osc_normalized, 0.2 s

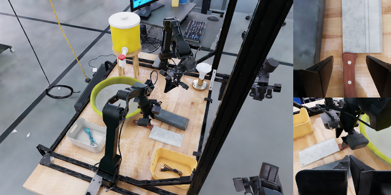R -124 -28 189, 35 70 -62, 90 -44 1, 0. L -82 101 62, -32 0 -95, 1 100 0, 48. Camera -287 757 971, 23 -65 -72, -95 -33 -1

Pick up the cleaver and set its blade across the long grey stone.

[0.000, 0.000, 0.000, 0.000, 0.000, 0.000, 1.00, 0.045, -0.001, -0.050, -0.019, -0.247, 0.007, -0.21]
